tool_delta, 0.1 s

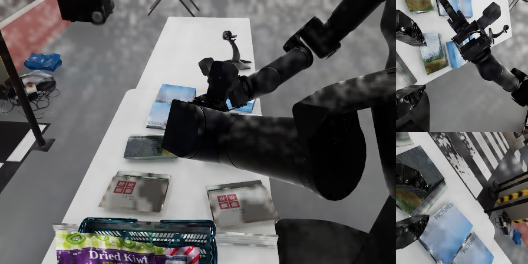R -60 643 895, -71 61 36, 61 29 74, 38. L 84 486 611, 36 60 72, 90 0 -44, 68. Camera 764, 0 63 78, 100 0 0

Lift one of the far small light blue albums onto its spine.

R496520501495509546500 L500500500500500500501
